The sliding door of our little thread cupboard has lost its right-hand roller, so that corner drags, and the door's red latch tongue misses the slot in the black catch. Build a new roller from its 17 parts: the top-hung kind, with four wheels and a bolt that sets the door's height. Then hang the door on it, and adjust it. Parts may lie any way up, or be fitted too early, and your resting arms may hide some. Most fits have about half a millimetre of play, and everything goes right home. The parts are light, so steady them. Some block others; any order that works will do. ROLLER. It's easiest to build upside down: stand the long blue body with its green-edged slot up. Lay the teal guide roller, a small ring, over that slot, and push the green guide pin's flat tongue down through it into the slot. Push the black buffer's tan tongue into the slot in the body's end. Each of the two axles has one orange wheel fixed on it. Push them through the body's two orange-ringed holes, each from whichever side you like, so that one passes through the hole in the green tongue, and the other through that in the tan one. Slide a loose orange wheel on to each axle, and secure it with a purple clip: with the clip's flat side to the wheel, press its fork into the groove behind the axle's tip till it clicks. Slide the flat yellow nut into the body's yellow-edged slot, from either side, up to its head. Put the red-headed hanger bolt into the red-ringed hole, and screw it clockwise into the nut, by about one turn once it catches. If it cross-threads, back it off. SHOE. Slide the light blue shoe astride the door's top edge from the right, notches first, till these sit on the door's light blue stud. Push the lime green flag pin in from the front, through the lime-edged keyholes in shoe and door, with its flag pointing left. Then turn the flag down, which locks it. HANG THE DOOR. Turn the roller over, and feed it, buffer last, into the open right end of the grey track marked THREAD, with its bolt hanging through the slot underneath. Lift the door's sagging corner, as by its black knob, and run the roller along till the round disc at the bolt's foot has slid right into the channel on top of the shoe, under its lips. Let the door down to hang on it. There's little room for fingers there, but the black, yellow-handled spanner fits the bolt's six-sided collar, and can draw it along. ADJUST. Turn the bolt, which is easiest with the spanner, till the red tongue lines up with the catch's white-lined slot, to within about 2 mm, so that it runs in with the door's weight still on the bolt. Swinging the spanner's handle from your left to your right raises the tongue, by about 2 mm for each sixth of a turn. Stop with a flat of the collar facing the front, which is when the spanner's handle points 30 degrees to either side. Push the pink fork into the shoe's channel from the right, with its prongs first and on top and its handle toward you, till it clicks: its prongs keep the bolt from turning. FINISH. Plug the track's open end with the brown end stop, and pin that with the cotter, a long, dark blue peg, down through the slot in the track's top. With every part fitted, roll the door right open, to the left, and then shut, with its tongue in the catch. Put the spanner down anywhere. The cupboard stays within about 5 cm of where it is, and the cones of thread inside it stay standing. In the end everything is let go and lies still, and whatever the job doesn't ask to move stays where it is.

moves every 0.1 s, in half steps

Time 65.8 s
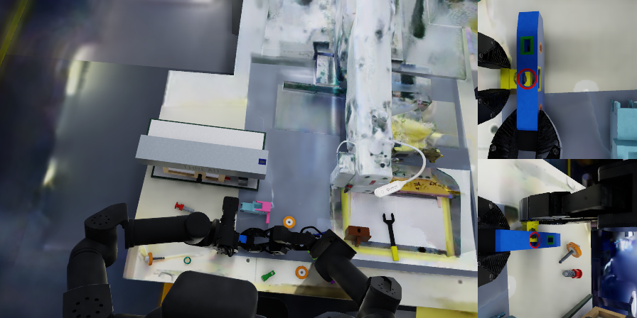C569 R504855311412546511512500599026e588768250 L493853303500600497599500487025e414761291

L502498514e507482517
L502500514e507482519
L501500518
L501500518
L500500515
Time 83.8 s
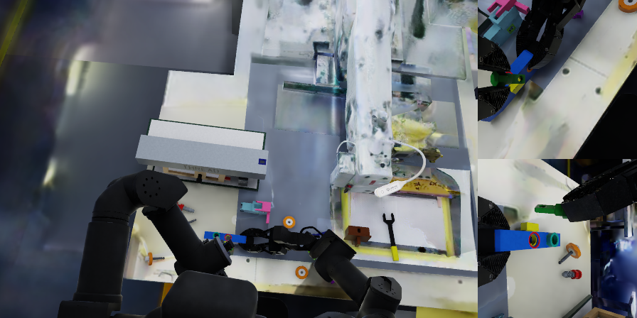C569 R504854311412546511512500599026e588768250 L492835303520592533413533462019e443715313

L465484543532558545490
L460484543532560547490
L456484548533564551490
L459502539529556544490
L461518538525544537490
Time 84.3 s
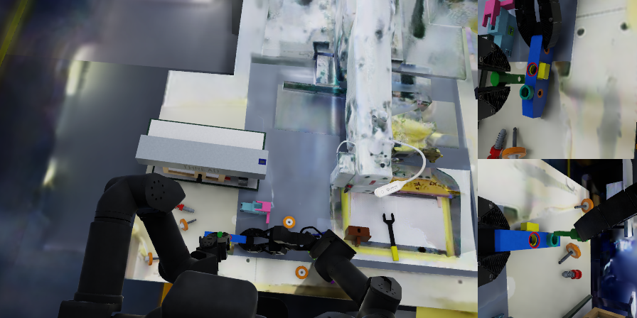C569 R504854311412546511512500599026e588768250 L487833311509588546400507506019e442716313

L470518525517524522490e487524499
L482512509505506509490
L496502501
hold
hold
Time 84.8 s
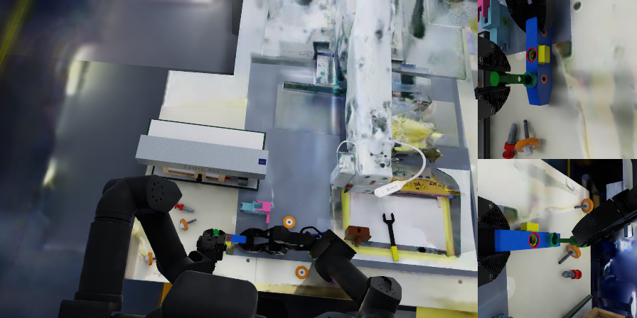C569 R504854311412546511512500599026e588768250 L484835313506587549401500513019e441718313

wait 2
L499502498504502499505
L499506496506504500500
L498514492
L496518495
L499514498e470526498
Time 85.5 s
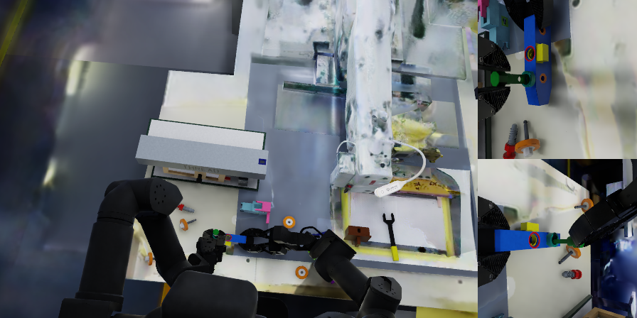C569 R504854311412546511512500599026e588768250 L484837313507585552401499515019e441722312

L501512496e462528498
L499510498
L503504497
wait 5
L503502497
L503502497500498500500
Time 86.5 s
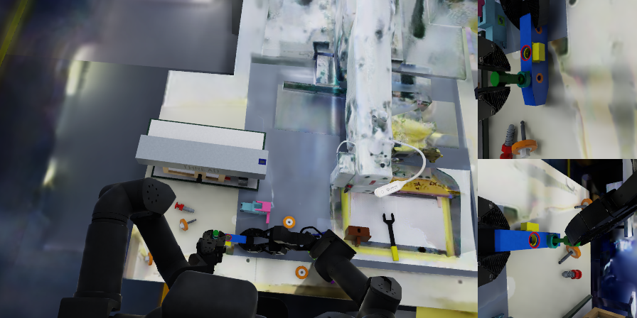C569 R504854311412546511512500599026e588768250 L484838313507585552401499514019e436726312

L503506497e478520496
L502510499e470526496
L496514499
L500510500
L500506500e480514497
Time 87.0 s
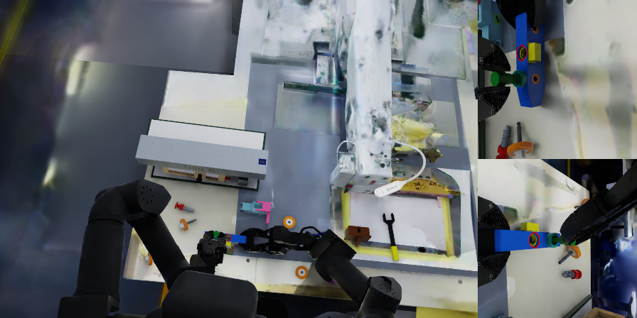C569 R504854311412546511512500599026e588768250 L484840313506585552401499514019e433730311

Le480512497
hold
hold
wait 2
L500506500
L500512500
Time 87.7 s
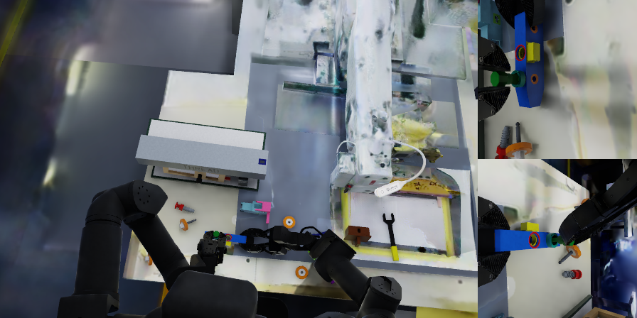C569 R504854311412546511512500599026e588768250 L484841313506585552401499514019e431732310

L500516500
L500516500e470530490
L500510500e461530488
L500512500
L502514499
